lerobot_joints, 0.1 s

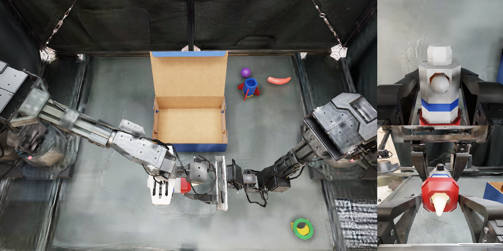R joints 26 32 44 25 -79 -5, -124 4 92, -1 100 1, 100 1 -1, 55. L joints -17 18 6 -1 66 -18, -125 76 92, -2 2 -100, 100 1 -2, 48. Camera -295 -15 828, 43 2 -90, 1 -100 -2
{"right_j1.pos": 25.6, "right_j2.pos": 31.8, "right_j3.pos": 44.0, "right_j4.pos": 25.2, "right_j5.pos": -78.9, "right_j6.pos": -5.4, "right_grip.pos": 90, "left_j1.pos": -16.6, "left_j2.pos": 18.0, "left_j3.pos": 6.1, "left_j4.pos": -0.7, "left_j5.pos": 66.0, "left_j6.pos": -17.9, "left_grip.pos": 78}

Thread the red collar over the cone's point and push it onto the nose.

{"right_j1.pos": 25.6, "right_j2.pos": 31.8, "right_j3.pos": 44.0, "right_j4.pos": 25.2, "right_j5.pos": -78.9, "right_j6.pos": -5.4, "right_grip.pos": 100, "left_j1.pos": -16.6, "left_j2.pos": 18.0, "left_j3.pos": 6.1, "left_j4.pos": -0.7, "left_j5.pos": 66.0, "left_j6.pos": -17.9, "left_grip.pos": 55}
